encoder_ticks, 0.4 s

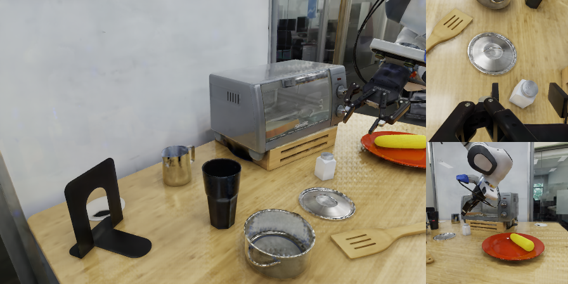R joints -17 25 -13 -105 48 101 27, 570 -116 150, 8 73 -68, 98 8 20, 60. Camera 299 560 396, 71 -58 -41, -64 -77 -2
1852,2330,1906,854,2597,3197,2359,60

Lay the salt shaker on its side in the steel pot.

1820,2404,1908,865,2730,3194,2448,60
